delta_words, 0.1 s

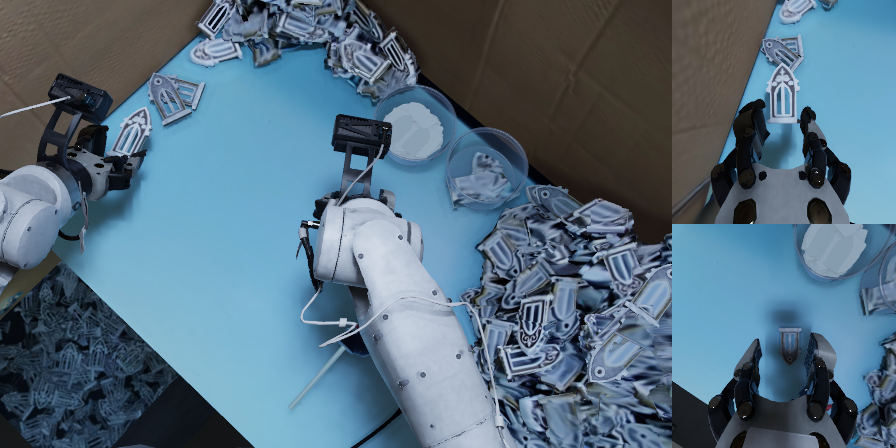R 25 943 327, -3 86 51, 99 10 -12, 63. L -295 951 408, 28 71 65, 93 -2 -38, 46. Camera 1022, 0 95 30, 100 0 0

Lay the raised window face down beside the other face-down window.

R left 2 up 9 near 9 tipaway 2 cw 1 tipleft 8 open 1 L right 19 up 21 near 16 tipnear 3 cw 1 tipright 8 close 46
